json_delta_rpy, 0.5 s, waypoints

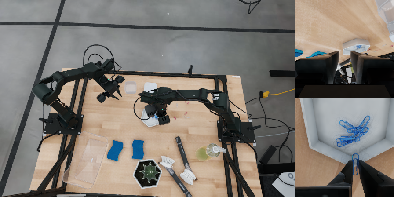R 87 -54 54, -1 -2 -100, 95 31 -1, 7. L 152 186 101, -37 -60 -71, 76 -64 15, 19. Camera -253 18 1052, 39 0 -92, 5 -100 2

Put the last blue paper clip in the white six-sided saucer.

{"right": {"position": {"x": -22.0, "y": 43.3, "z": -22.7}, "rotation": {"roll": 0.6, "pitch": 0.0, "yaw": -3.8}, "grip": 0.00}, "left": {"position": {"x": 0.0, "y": -0.1, "z": -0.1}, "rotation": {"roll": -0.1, "pitch": 0.1, "yaw": 0.0}, "grip": 0.26}}
